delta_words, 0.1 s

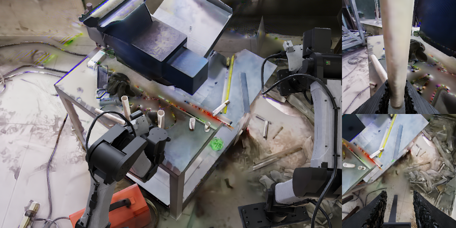R 320 804 586, -8 89 45, 99 1 16, 38. L -148 1051 614, -52 17 84, 85 1 53, 20. Camera 1106, 0 85 52, 100 0 0

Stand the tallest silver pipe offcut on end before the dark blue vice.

R right 0 open 1 L right 3 up 3 away 3 tipaway 3 ccw 2 tipright 1 close 20
